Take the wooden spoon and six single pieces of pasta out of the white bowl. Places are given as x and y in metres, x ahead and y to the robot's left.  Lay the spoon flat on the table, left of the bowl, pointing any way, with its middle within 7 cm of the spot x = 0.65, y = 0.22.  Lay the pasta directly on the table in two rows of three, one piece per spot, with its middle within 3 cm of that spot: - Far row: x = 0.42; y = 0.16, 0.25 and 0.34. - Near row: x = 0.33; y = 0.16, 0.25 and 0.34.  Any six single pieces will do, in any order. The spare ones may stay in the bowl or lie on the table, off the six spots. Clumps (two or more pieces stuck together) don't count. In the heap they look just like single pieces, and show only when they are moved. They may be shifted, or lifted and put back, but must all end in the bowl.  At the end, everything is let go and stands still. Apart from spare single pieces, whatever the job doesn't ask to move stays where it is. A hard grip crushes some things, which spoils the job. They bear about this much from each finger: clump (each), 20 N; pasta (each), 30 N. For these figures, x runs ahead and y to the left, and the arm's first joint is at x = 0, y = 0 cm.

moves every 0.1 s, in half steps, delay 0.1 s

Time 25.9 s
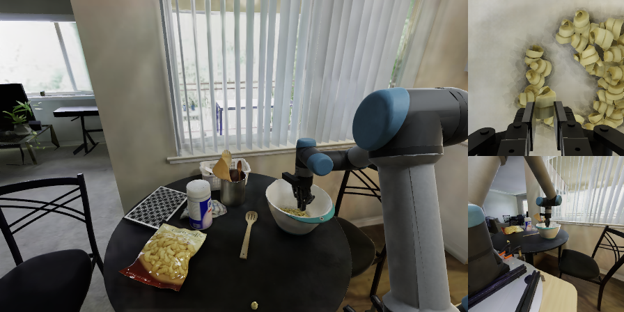C525 R575658454503600491462509592016

hold
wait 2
R494472500504500501500
R489446498509500502500
R477402492512494505500
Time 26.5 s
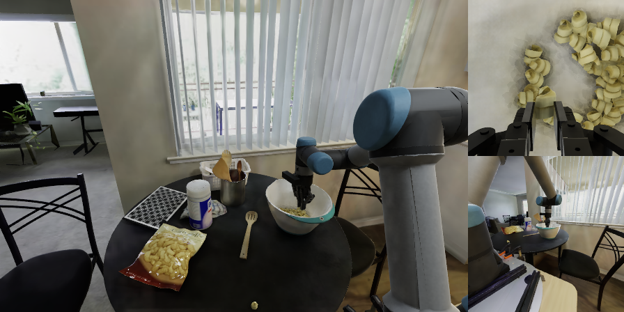C525 R575657454503600492462509592016

R468380490512490505500
R443394458509482505500
R424424432506478503500
R406468402503476500500
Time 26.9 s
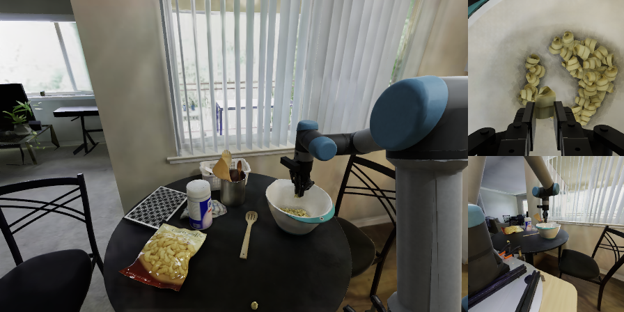C525 R570638452500600499457501590016

R403492396501476499500
R399510388500478500500
R401508389500478500500
R402506388500478500500
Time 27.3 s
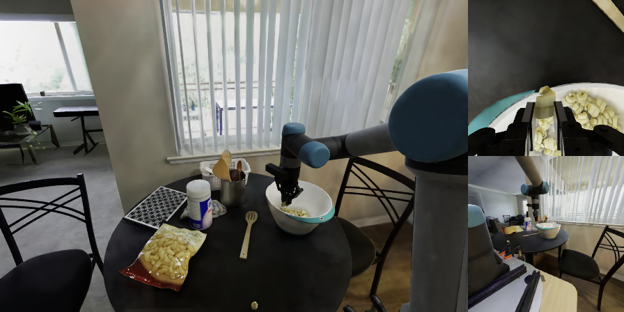C525 R550635431500600500443500582016

R402508388500478500500
R404508389501478501500
R401510389501478501500
R407528395500474500500
